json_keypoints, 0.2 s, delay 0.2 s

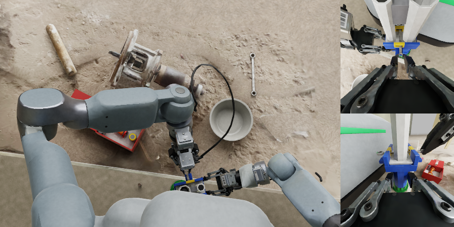R 139 -34 222, -33 90 -30, 94 35 2, 34. L 187 3 278, -54 -19 -82, -35 94 1, 15. Camera 100 44 1551, 21 3 -98, 14 -99 0
{"right": {"points": [178.7, -141.3, 257.9, 114.1, -43.2, 221.3, 164.6, -24.4, 222.3]}, "left": {"points": [251.1, 26.3, 376.5, 180.4, 19.5, 278.2, 192.8, -13.6, 277.9]}}

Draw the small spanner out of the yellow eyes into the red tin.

{"right": {"points": [178.5, -141.4, 257.9, 129.8, -37.3, 221.8, 148.6, -30.3, 222.2]}, "left": {"points": [263.7, 26.7, 377.3, 196.2, 12.7, 278.6, 203.2, -6.0, 278.5]}}
